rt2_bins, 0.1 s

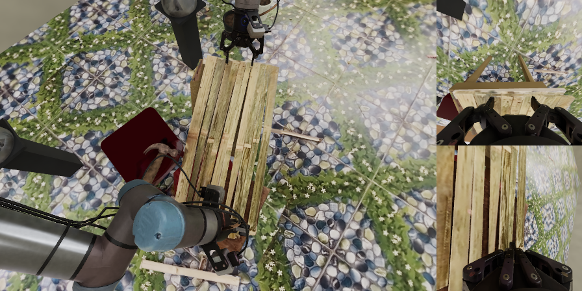R 785 -30 22, 45 29 -85, 71 46 53, 0. L 408 384 17, 28 -39 -88, 82 57 1, 88. Camera 702 -8 600, -21 18 -96, 72 69 -3

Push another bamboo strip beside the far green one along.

0 128 128 127 128 128 128 255 128 128 128 128 128 128 0
